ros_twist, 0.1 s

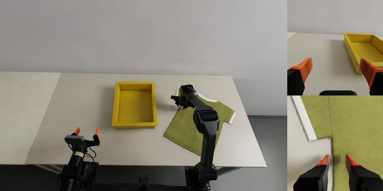R 446 -253 31, 9 -8 -99, -44 -90 4, 36. L 178 298 173, 97 -3 -23, -2 -100 7, 100. Camera -138 0 996, 56 1 -83, 5 -100 2

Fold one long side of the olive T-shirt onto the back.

right_twist: {linear: {x: 0.014, y: -0.008, z: -0.082}, angular: {x: -0.03, y: -0.01, z: 0.00}}
right_gripper: {position: 0.036}
left_twist: {linear: {x: 0.000, y: 0.000, z: 0.000}, angular: {x: 0.00, y: 0.00, z: 0.00}}
left_gripper: {position: 0.100}
